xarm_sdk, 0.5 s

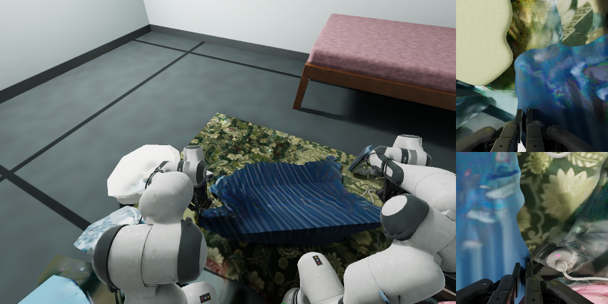R 337 -707 229, -42 -2 -91, -8 -99 6, 10. L 380 184 195, -42 1 -91, 3 -100 -2, 9. Camera -53 72 1128, 66 -4 -75, -7 -100 -1
right.set_servo_cartesian([337.2, -706.6, 228.9, 176.3, 24.5, -6.2])
right.set_gripper_position(99)
left.set_servo_cartesian([379.9, 183.7, 194.9, -178.5, 24.6, 2.6])
left.set_gripper_position(84)

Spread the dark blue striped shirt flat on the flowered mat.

right.set_servo_cartesian([314.5, -704.1, 225.7, 176.3, 24.4, -5.7])
right.set_gripper_position(0)
left.set_servo_cartesian([357.8, 185.2, 194.3, -178.5, 24.4, 2.5])
left.set_gripper_position(3)
